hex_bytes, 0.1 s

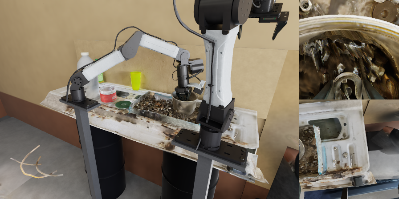R 364 29 619, 27 87 40, 83 0 -56, 98. L 185 366 816, 13 99 -9, -46 -2 -89, 28. Camera 440, 0 40 92, 100 0 0

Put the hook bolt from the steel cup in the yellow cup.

8008008008008008000007F17E56EF8388597CCD3D
